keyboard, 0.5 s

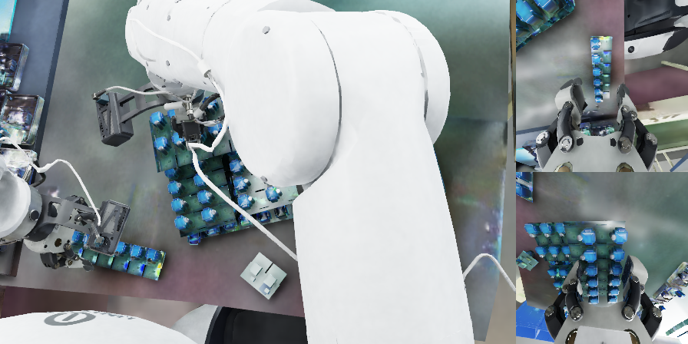R -241 729 287, -25 97 -7, -24 0 97, 76. L -391 742 104, 21 97 -14, -24 -9 -97, 55. Camera 843, -17 95 26, 98 17 0

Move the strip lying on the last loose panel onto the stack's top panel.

R> r1 z14 L> x1
